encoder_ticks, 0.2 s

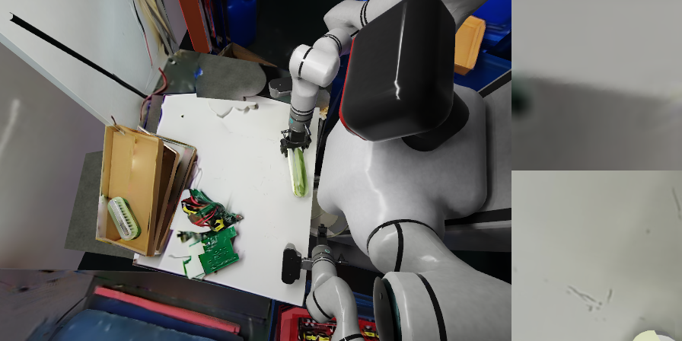R joints 21 111 -131 -121 -139 -104 312, 134 -90 26, -8 17 -98, -89 -45 0, 45. L joints 17 -85 155 105 135 37 -220, -13 123 -76, -10 -48 -87, 17 -87 46, 6. Camera 181 205 747, 7 -27 -96, -97 -25 0
2291,3308,556,672,462,861,5598,45,2245,1083,3809,3246,3583,2467,-457,6

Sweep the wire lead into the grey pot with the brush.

2257,3284,516,627,454,866,5582,43,2283,980,3802,3262,3700,2545,-514,0
